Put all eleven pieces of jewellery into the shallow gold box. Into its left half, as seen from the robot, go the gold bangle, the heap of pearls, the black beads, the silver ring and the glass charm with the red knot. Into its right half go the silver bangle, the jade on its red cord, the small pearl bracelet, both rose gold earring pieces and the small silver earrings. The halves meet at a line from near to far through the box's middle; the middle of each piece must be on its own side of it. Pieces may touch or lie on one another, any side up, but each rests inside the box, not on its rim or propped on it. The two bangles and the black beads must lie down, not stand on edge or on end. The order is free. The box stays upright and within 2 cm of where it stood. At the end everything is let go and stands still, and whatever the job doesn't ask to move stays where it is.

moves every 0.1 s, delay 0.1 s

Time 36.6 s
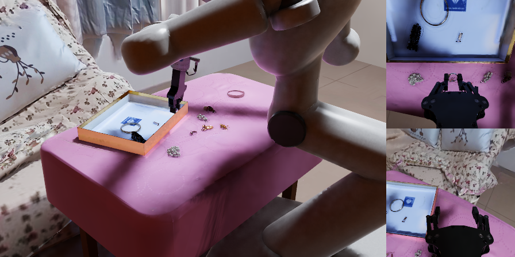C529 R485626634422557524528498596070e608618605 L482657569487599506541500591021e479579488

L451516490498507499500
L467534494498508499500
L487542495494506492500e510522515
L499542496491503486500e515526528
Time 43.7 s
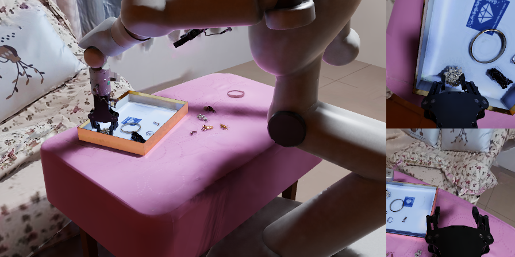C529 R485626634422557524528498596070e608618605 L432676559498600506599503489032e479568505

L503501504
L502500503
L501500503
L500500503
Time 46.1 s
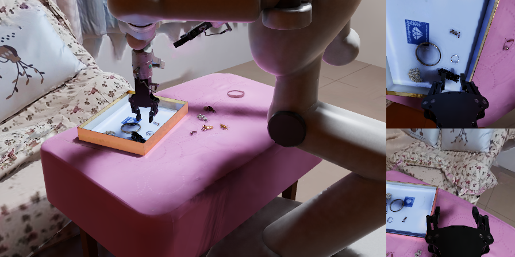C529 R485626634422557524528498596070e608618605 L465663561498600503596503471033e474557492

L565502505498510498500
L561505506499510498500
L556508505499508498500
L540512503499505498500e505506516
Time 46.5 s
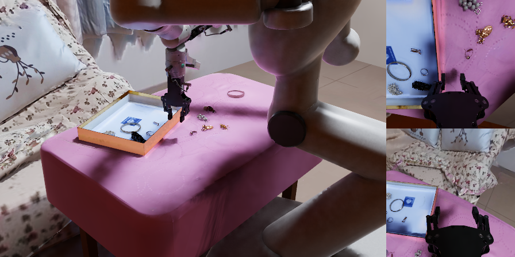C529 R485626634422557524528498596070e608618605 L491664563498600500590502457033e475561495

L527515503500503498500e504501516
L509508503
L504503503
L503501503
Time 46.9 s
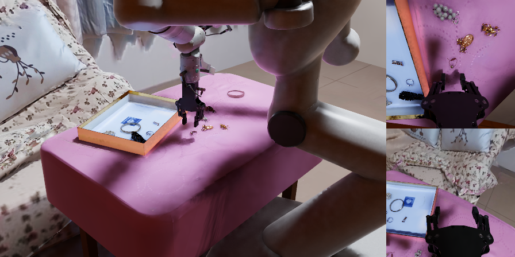C529 R485626634422557524528498596070e608618605 L497668563500600500589500455033e476562499

L503501503
L504501503
L504501503
L504501503
L503501503
L503500503
L502500502
L502500502
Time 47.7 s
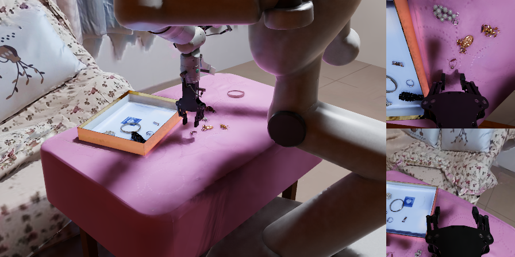C529 R485626634422557524528498596070e608618605 L497668564500600500589500455033e476563500

L502500501
L502500501
L502500501
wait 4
L501510502
L501520503
L501523500
L502521499e505504511
L501514500e503499511
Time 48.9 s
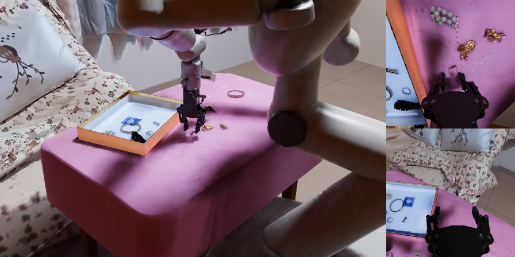C529 R485626634422557524528498596070e608618605 L499676564501600501590499456033e478566501

L498507500
L497503501500500501494
L498502500500500501494
L499503500500500501488
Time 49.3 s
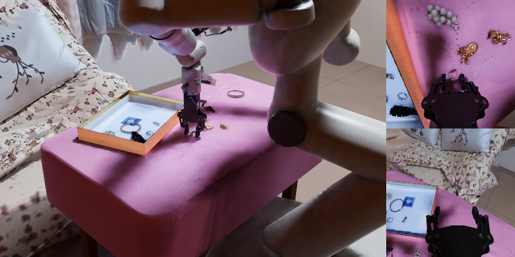C529 R485626634422557524528498596070e608618605 L498678564500600501589500455028e478566504

L500503499500500500488e501495506
L500503499499500500488e501494506
L500500500500500500490
L500500500500500500492
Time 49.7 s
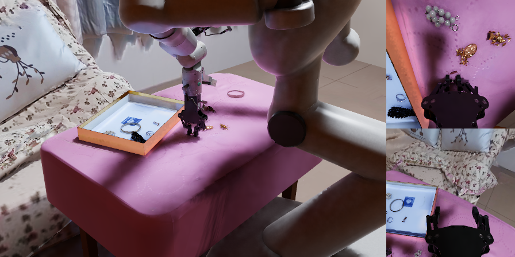C529 R485626634422557524528498596070e608618605 L499678565500600501590500455011e478565504

L500500499499500500494
L499500499500500500495
L500500499500500500495
L498499499500500500526
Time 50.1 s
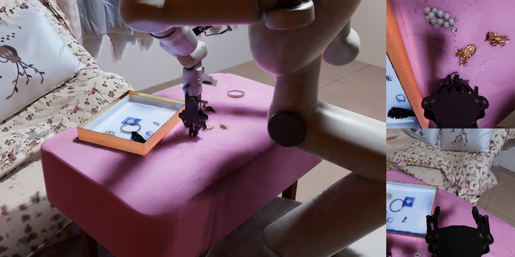C529 R485626634422557524528498596070e608618605 L499678564501600500590499455008e478565505

L498497499500500500526
L497487499500500501518
L495478499
L494475500
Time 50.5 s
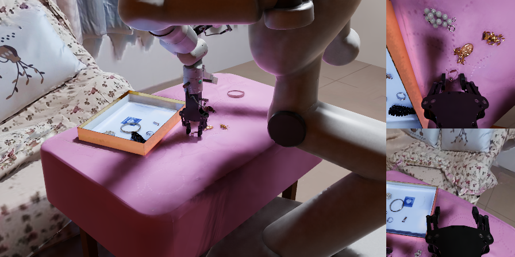C529 R485626634422557524528498596070e608618605 L500674564501600501589499455032e478562504

L493477499e498477502
L495487498e500483504
L494495501
hold
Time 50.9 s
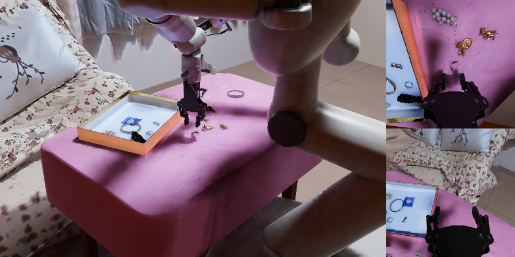C529 R485626634422557524528498596070e608618605 L498668564500600500590500456032e477557504

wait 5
L502509499499500500500
L505518498
L505521498
L502520498
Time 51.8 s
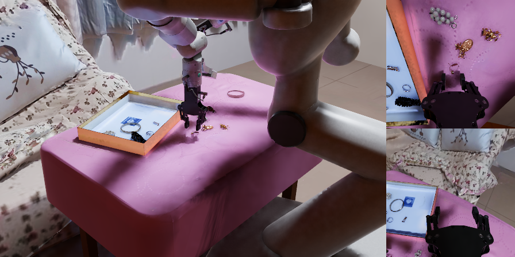C529 R485626634422557524528498596070e608618605 L499673564500600500590500455032e478559505

L500514499
L501509499
L501505500500500500494
L501503499500500500494
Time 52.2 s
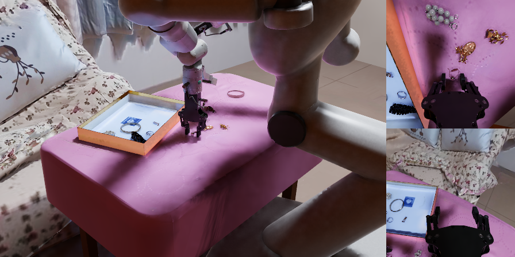C529 R485626634422557524528498596070e608618605 L499677564500600500590500456030e478562506

L501503499500500500488
L500503499500500500488
L500503500500500500488
L500503500500500500490
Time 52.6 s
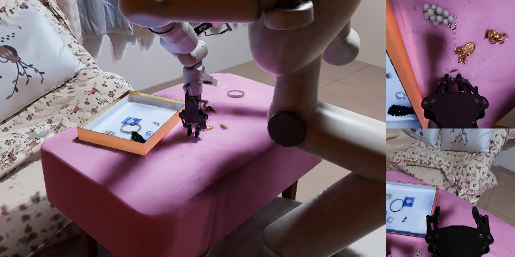C529 R485626634422557524528498596070e608618605 L499678564500600500590500456014e479562506

L501503499500500500492
L501502499499500500494
L500502499499500500495
L500502499500500500495
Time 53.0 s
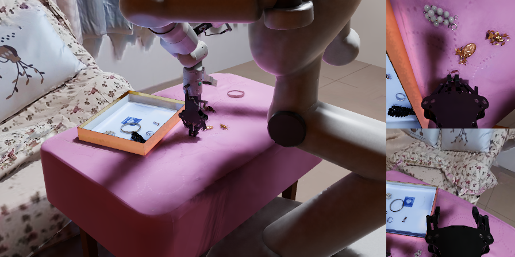C529 R485626634422557524528498596070e608618605 L499678564500600500590500455008e479563506

L500501498500500500495
L500501498500500500504
L500502498
L500502498
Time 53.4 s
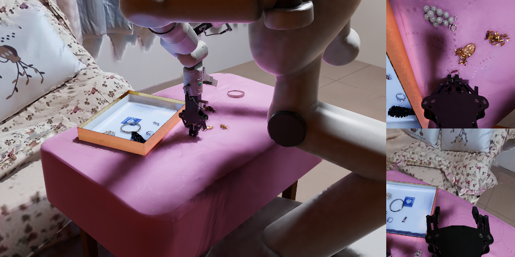C529 R485626634422557524528498596070e608618605 L499678564500600500589500455008e478561506

L500501498
L500501498
L500502498
L500502499
L500501499
L499488498
L499474498
L477465494
L458463489
L440475486
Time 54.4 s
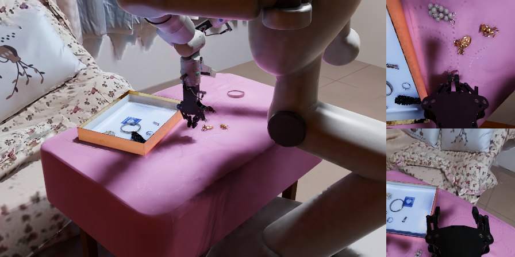C529 R485626634422557524528498596070e608618605 L496668562502600499589498455008e477555503

L435487484
L432495481
L433498482
L434504481e496512484
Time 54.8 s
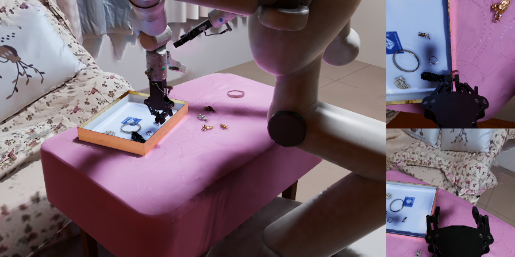C529 R485626634422557524528498596070e608618605 L468663555501600500589499454008e475547496

L436509481e496522485
L455524485
L468533489
L487532493
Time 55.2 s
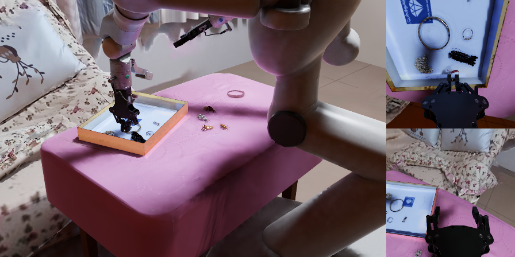C529 R485626634422557524528498596070e608618605 L446670550500600501589501455008e474554493

L498527496e503530499
L502515499e501520496
L504507497
L499501497
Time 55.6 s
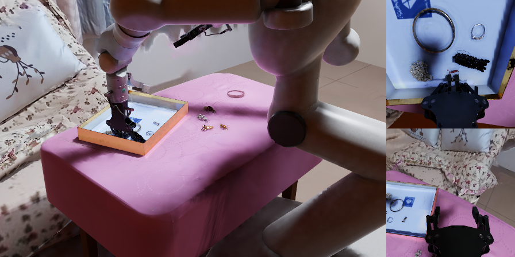C529 R485626634422557524528498596070e608618605 L446677549500600500589500454008e475561494

L499501497
L499501497
L499501497
L499501497
L500501497
L500501498
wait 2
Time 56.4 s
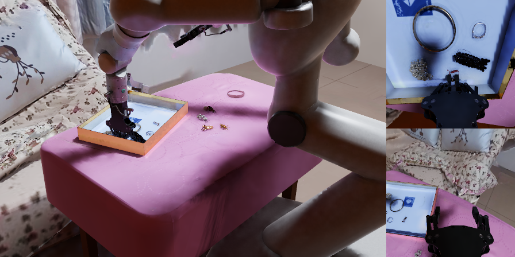C529 R485626634422557524528498596070e608618605 L446677549500600500589500455008e475561494

R508505493499500495500 L500499499499500500524
R516509487497499490500 L500498499499500500524
R524513477496498486500 L500484500502495502517
R532517474497498484500 L499471500504491503500
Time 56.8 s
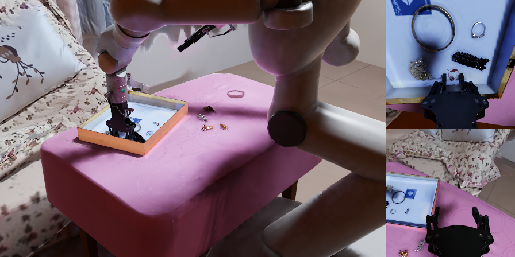C529 R490629629429567521528500596070e608616608 L447675549500600500591500458031e474560490

R542524468497497478500e511474547 L499455496509480504539
R548527464496497475500e504477541 L501446491514470505538e498492427
R552528461495497473500e498458562 L507449477518465503525e510510405
R555529460494496472500e486425589 L515458468521462501507
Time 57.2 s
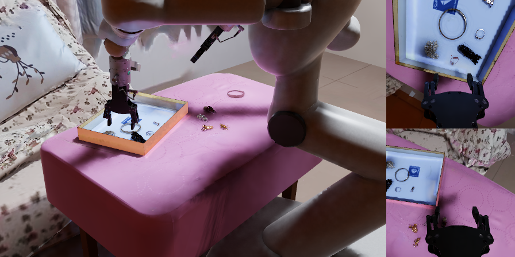C529 R502637616446583513525501597070e609604626 L447655546489598517599511498068e476557467

R555528468496496471500e473413588 L518475459520465498500
R551524485500498473500e465422564 L520487457520468497500
R532513494500499481500e467447536 L515497465514478497500
R516506498500498487500 L512501474508487497500
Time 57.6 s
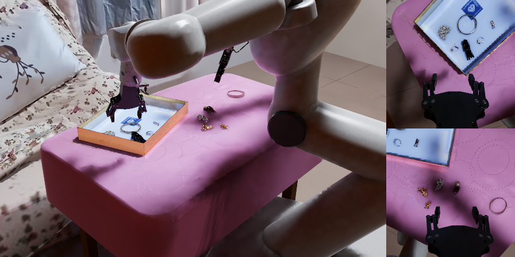C529 R522647603478597504521501598070e600584647 L454648530480591535590503543069e488563437

R503501501500499495500 L505500488504494499500
R497498503 L501500495
R499499502
hold
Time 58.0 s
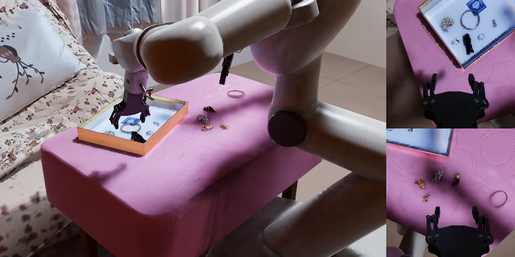C529 R522647603482598503520500598070e596578651 L455648527480591537588500547069e492563431

hold
hold
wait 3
R486506505500503497494
R472512510499507495494
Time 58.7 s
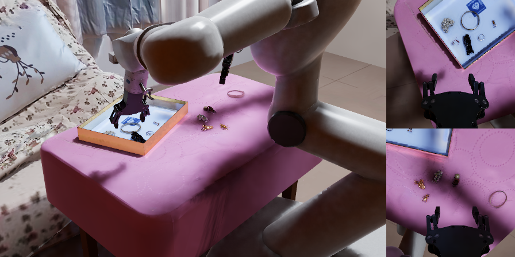C529 R521649604485599503522500598068e593579650 L455648527479590538588500548069e492563431

R468531511500509499488
R474549509500509501488
R493548500498507494488e480513491
R501537497497506489488e476506493
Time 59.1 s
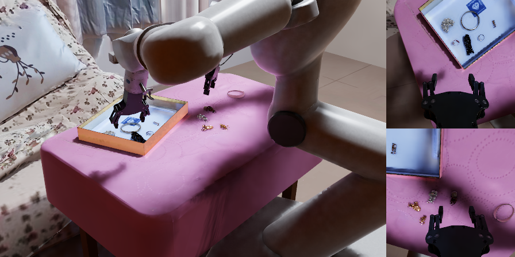C529 R511662608487599504533500594055e585582648 L455648527479590538588500548069e492563431

R497516500498503494488
R497503500499500499488
R499499499500499500490
R499500500500500500494
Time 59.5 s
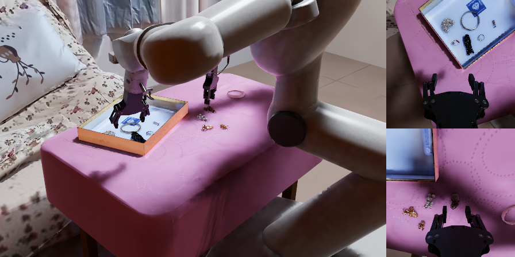C529 R511668607495600502537500593037e580583647 L455648527479590538588500548069e492563431

hold
hold
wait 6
R499510500499500498500
R497521500498500495500
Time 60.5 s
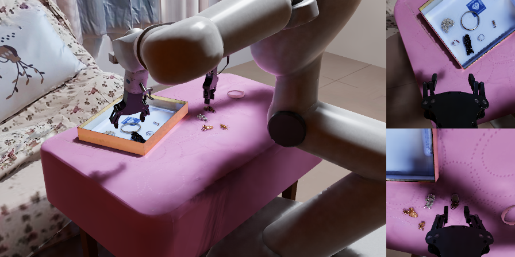C529 R510670607495600501537501593035e579584646 L455648527479590538588500548069e492563431

R499523500499500496500
R500520499499500497500
R502514499e493499499
R501508500e495496501
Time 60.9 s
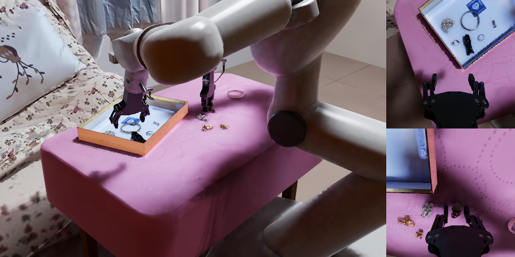C529 R510678607501600499537501593035e576586644 L455648527479590538588500548069e492563431

R499502502501500500494
R500501501501500501494
R500501501501500501488
R502501501500500500488
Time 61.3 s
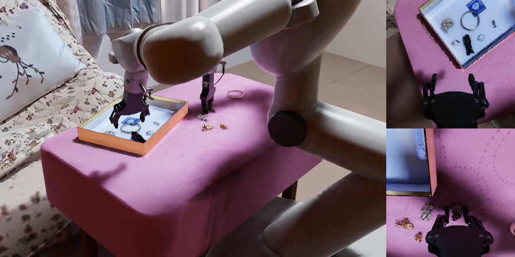C529 R510678607499600500537500593026e575586644 L455648527479590538588500548069e492563431

R502501501500500499488
R502501501500500499489
R501501501500500500491
R501500501500500500491
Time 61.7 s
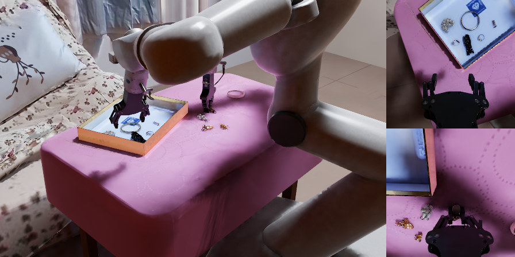C529 R510678607500600499537501593015e575586644 L455648527479590538588500548069e492563431

R501500501501500500492
R501500501501500500494
R501501501500500500495
R501501500500500500495
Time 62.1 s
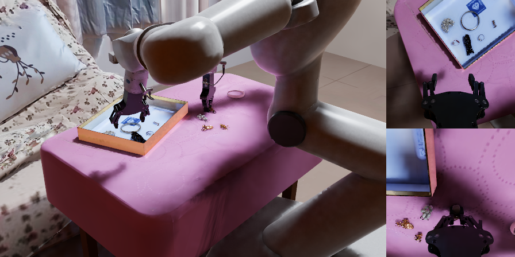C529 R510678607500600500537500593012e575586644 L455648527479590538588500548069e492563431

R502501501500500499504
R502501501
hold
hold
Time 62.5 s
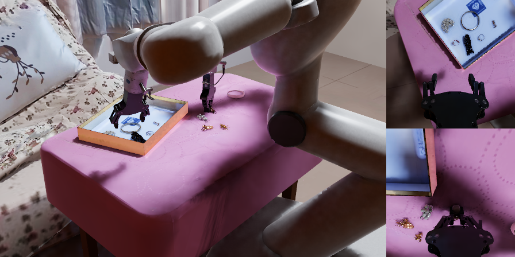C529 R510678607500600499537500593012e575585645 L455648527479590538588500548069e492563431

hold
R499485501501499501500
R498471500501498502500
R472464496503496509500
R451465492505494515500
R438477485502492510500
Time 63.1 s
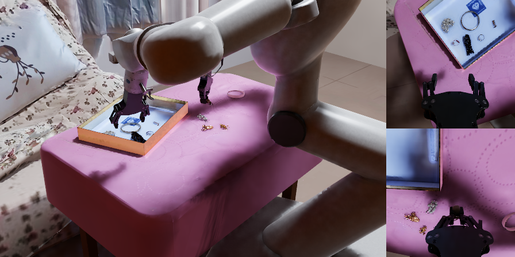C529 R501666606490599504531499595012e570583644 L455648527479590538588500548069e492563431

R435490483500492502500e446495478
R431496483500492500500e440494470
R431498485500492500500
R449515488499493493500
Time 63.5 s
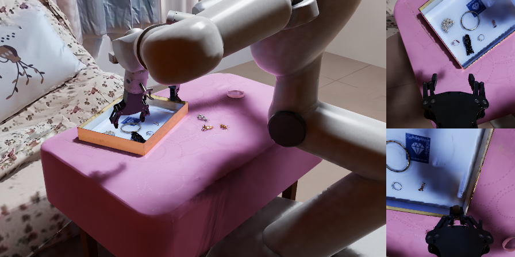C529 R474665599489599502519500598012e551582633 L455648527479590538588500548069e492563431

R465531491498494487500
R483531496499498492500
R494523498
R501514500
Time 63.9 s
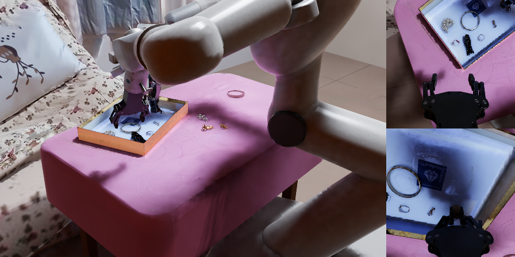C529 R465676598499600500514500599012e537582617 L455648527479590538588500548069e492563431

R502505498e497497498
Re497495500
R498499502
hold
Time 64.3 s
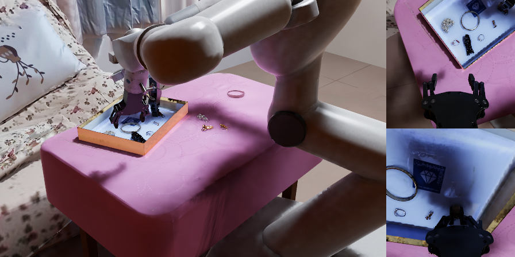C529 R466678597500600500515500599012e536582616 L455648527479590538588500548069e492563431

hold
R499498500500499500524
R499497500500499500524
R501482501500500502516
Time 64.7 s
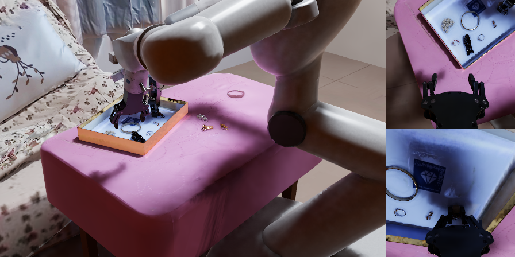C529 R466677597500600500514500599024e537582618 L455648527479590538588500548069e492563431

R503468501501500505500
R519466514501502509488
R537471523501504510494e550489559
R551486532501507506488e556492552
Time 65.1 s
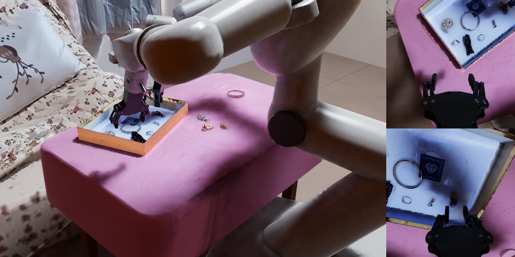C529 R471666599491600502516500599028e545579630 L455648527479590538588500548069e492563431

R555497531501507502491
R558502531500509501494
R557501531500510501500
R557501532501511501500
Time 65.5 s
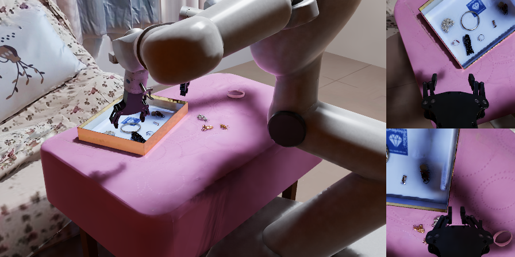C529 R495664614486599504529500596018e570575647 L455648527479590538588500548069e492563431

R557501531501511501500
R558501530500510500500
R558501530500510500500
R554505528499509499500
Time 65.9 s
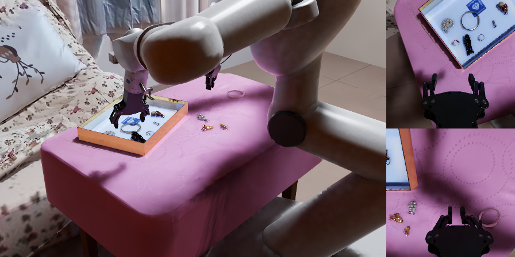C529 R517663626485599507543500590018e592569653 L455648527479590538588500548069e492563431

R551509526498508497500
R536512519497505493500
R523514511496502490500
R508509504497501495500
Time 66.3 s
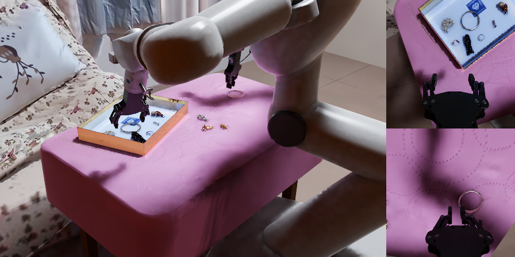C529 R533668634495600503550500587018e603564654 L455648527479590538588500548069e492563431

R501503501
hold
hold
hold
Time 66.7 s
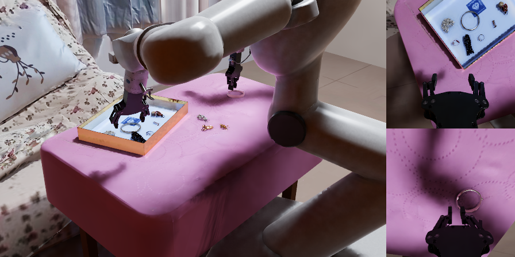C529 R533669634495600503550500587018e602565654 L455648527479590538588500548069e492563431

R501510502499500498500
R501520503498500496500
R501523501498499496500
R500521500498499497500
R501514499
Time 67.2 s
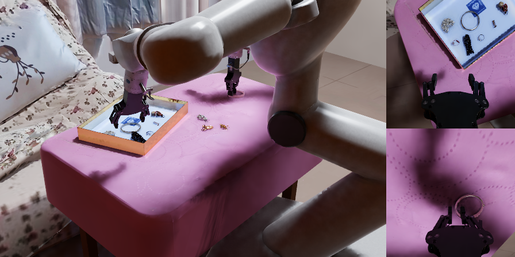C529 R533677636500600500550500587018e598568654 L455648527479590538588500548069e492563431

R501508499
R500504499500500500494
R500502499500500500494
R500500499500500500491
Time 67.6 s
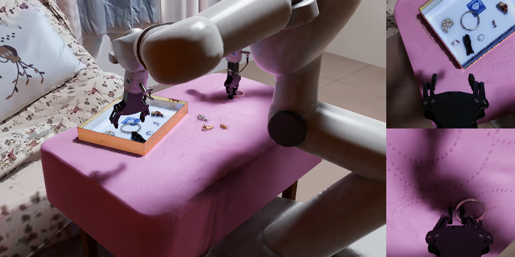C529 R533679635500600500550500587013e597570653 L455648527479590538588500548069e492563431

R500500499500500500493
R500500499500500500495
hold
hold
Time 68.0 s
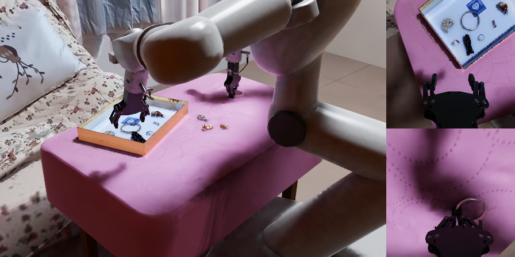C529 R533679636500600500550500587003e597570653 L455648527479590538588500548069e492563431

hold
R500486499
R500472500
R482458498505497510500
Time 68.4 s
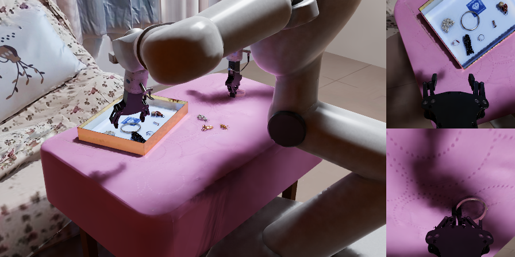C529 R534676634501600499550500587003e598569654 L455648527479590538588500548069e492563431

R467452493509494518500
R455464482504491512500
R446479478499489503500
R436489475498487501500
